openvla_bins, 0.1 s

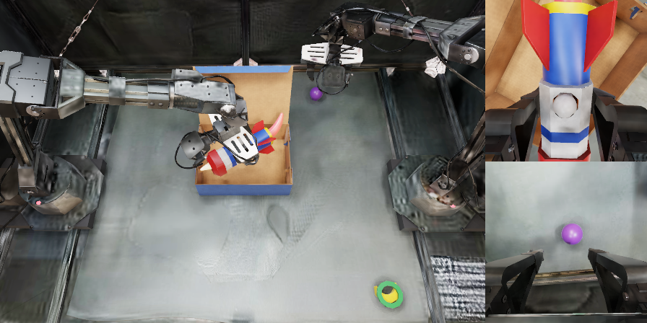R 228 -234 925, 4 42 91, -99 -10 9, 54. L -7 -25 802, 6 41 91, 52 76 -38, 47. Camera 828, -2 -43 -90

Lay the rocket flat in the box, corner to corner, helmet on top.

128 126 130 128 127 127 228 128 128 128 128 128 128 139
